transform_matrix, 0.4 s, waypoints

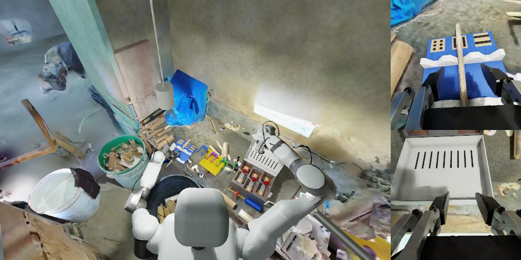R 610 -451 381, 43 -29 -85, 56 83 0, 44. L 748 200 95, 68 -35 -65, -51 -86 -7, 57. Camera -110 18 1335, 67 2 -74, 4 -100 1
right matrix: -0.708 0.559 0.431 0.610 0.477 0.829 -0.292 -0.451 -0.521 -0.001 -0.854 0.381; gripper: 0.044
left matrix: 0.528 -0.513 0.677 0.748 -0.378 -0.855 -0.354 0.200 0.760 -0.069 -0.646 0.095; gripper: 0.057

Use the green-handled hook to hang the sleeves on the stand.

right matrix: -0.710 0.537 0.454 0.563 0.456 0.843 -0.285 -0.331 -0.536 0.005 -0.844 0.331; gripper: 0.045
left gripper: 0.055
